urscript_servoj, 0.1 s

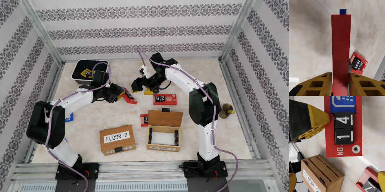R joints 27 118 102 -56 -43 12, 356 0 154, -10 71 -70, 34 -63 -70, 90. L joints -21 96 62 -17 21 -66, 381 103 106, 42 -53 -74, 46 -57 68, 16. Camera -167 -41 893, 56 2 -83, -1 -100 -3
servoj([0.4657, 2.0575, 1.7813, -0.9859, -0.7551, 0.2053]) # right
rq_move(7) # right
servoj([-0.3589, 1.6800, 1.0739, -0.2933, 0.3737, -1.1522]) # left
rq_move(211) # left

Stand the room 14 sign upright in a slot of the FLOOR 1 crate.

servoj([0.4786, 2.0603, 1.7595, -0.9665, -0.7199, 0.2213]) # right
servoj([-0.3678, 1.6383, 1.0638, -0.2559, 0.4079, -1.1598]) # left
rq_move(255) # left
